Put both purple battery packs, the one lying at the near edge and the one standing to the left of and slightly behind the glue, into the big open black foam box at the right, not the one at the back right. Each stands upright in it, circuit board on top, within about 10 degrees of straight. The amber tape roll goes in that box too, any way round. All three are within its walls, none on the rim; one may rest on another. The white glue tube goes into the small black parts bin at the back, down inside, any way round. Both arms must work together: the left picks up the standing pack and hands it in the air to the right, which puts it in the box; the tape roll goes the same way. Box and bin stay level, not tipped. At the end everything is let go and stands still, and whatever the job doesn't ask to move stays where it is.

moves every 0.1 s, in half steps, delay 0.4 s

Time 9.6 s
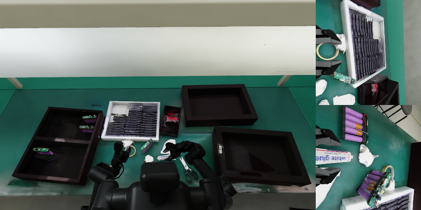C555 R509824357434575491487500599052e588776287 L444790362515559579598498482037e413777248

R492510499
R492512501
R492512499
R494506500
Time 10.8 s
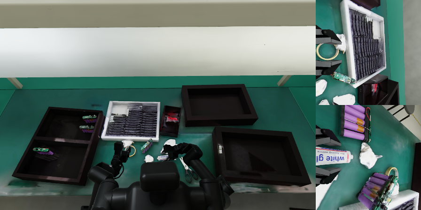C555 R506832357434575491486500599052e585778287 L444790362515559579598498482037e413777248

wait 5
R500500500500500502464
R500500500500500502464
R500500500498500500474
R502500500498500500480
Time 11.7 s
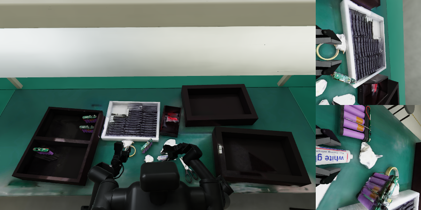C555 R506832357434575491487500599052e584778287 L444790362515559579598498482037e413777248

R502500500500500500480
R500500500500500500480
R500478500
R502456500
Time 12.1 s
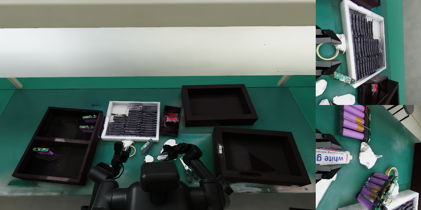C555 R506832357434574491486500599037e584778288 L444790362515559579598498482037e413777248

R503432506
R507422511
R510420521502516500490
R516424527502534500490
R518434530502540500490
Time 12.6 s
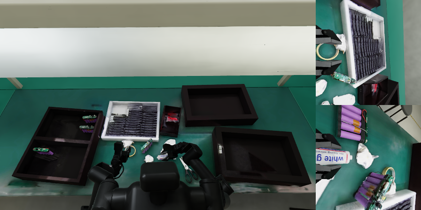C555 R506825356434574490486501599037e585777288 L444790362515559579598498482037e413777248

R517440532502538502490
R519448536500538502490
R523452540500540502490
R519460536502540500490
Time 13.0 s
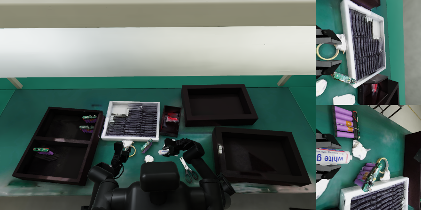C555 R509811362434575503505500600037e585777287 L444790362515559579598498482037e413777248

R517466534502540500490
R505480516502522502490
R498490504
hold
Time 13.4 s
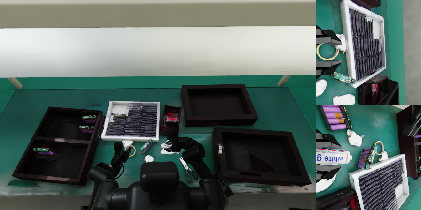C555 R514802370438575522534500594037e582779287 L444790362515559579598498482037e413777248

hold
hold
R500500502e500500502
R499500510502502500490e498500504
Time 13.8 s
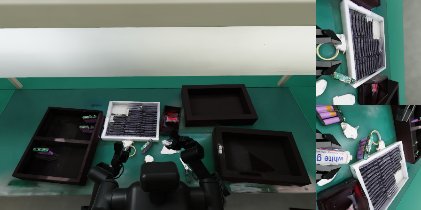C555 R514800372440574529543500590037e579780287 L444790362515559579598498482037e413777248

R500500526504506500490e493500507
R499498540506510502490e491500513
R500498552510514503490e489500515
R501498562512518503490e485500517
R500496568512520505490e480500520
R504492577511522507490e480500522
